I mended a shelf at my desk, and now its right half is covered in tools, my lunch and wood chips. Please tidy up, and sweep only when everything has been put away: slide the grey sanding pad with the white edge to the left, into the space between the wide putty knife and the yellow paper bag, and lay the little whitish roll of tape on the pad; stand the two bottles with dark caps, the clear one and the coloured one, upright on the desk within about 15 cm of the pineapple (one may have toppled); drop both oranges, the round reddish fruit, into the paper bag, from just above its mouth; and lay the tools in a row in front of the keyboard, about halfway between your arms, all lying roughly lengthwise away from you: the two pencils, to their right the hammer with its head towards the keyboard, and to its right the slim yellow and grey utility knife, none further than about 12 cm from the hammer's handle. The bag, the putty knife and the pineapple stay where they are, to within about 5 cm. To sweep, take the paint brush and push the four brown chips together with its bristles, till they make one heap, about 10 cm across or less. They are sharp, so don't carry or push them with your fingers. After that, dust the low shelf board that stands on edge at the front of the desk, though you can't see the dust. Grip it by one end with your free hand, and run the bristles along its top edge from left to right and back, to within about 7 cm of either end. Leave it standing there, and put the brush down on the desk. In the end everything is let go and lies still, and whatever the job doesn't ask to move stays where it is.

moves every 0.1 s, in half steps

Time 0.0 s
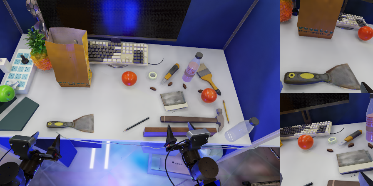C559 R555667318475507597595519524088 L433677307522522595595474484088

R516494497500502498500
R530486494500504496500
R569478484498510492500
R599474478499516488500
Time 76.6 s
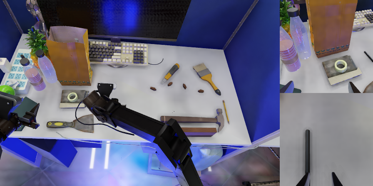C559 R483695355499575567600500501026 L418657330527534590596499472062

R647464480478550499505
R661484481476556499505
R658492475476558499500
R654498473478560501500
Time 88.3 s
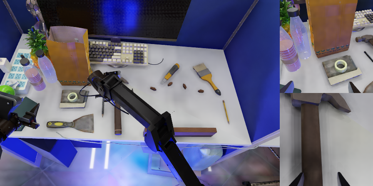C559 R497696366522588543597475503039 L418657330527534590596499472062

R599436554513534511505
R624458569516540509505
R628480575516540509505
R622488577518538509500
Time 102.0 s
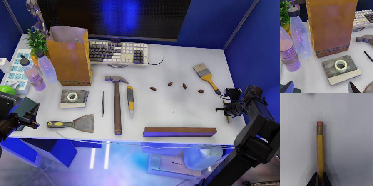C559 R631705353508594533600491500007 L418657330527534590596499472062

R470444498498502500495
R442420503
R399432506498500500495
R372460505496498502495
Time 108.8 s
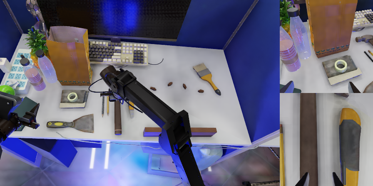C559 R498693360503594533599493509027 L418657330527534590596499472061

R634480538503482512500
R630486533505480512500
R628490533509480513500
R628492535511480511500
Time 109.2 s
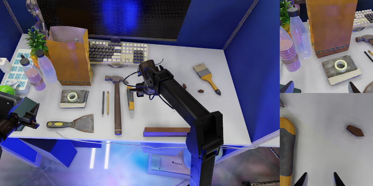C559 R530689367493593536599500517030 L418657330527534590596499472061

R632494538514480509505
R632494536514480507505
R632494536516480507500
R632494536518480505500
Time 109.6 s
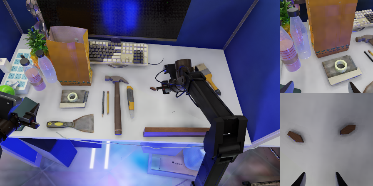C559 R558688373488590542597502524034 L418657330527534590596499472061

R632496536522480503500
R630494535522480501500
R630496537524478499500
R632502540526476497500
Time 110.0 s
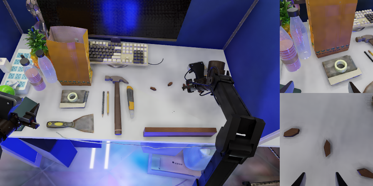C559 R585687379484583553595498531034 L418657330527534590596499472061

R634514538526476495500
R632516540526476493500
R624516539527476491500
R616518537527476491500
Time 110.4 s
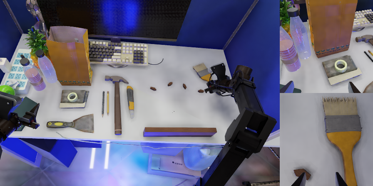C559 R613690385483576563591488539034 L418657330527534590596499472061

R581514527520480495500
R549512519516484497500
R515504513510488501500
R495502512506490502500
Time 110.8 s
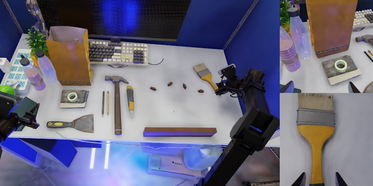C559 R624691388483572567589482542034 L418657330527534590596499472061

R490502507504494504500
R488504505502494504500
R490506505502494504500
R490506503502494504500
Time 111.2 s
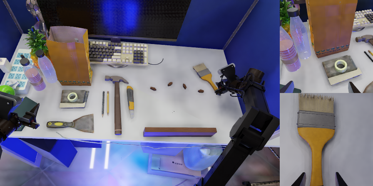C559 R623691388482572568588481543034 L418657330527534590596499472061

R490506503502494504500
R490506503502494504500
R490506503502494504500
R490506503502496504500
R492504504
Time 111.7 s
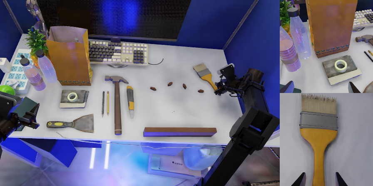C559 R622691388481571567588482544034 L418657330527534590596499472061

R496502502
R496502502
R496502502
R496502502
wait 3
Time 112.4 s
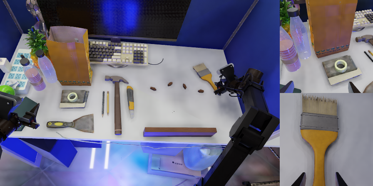C559 R622691389480571568588482545034 L418657330527534590596499472061

hold
hold
hold
R500514506498500504500
R497526514496500506500
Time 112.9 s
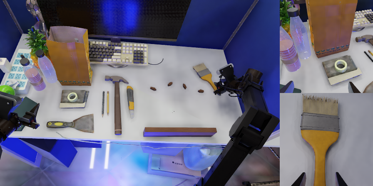C559 R622693389479571567588483545034 L418657330527534590596499472061

R493548526489502509500
R490560533485502511500
R490554527485502511500
R491540518488502507500
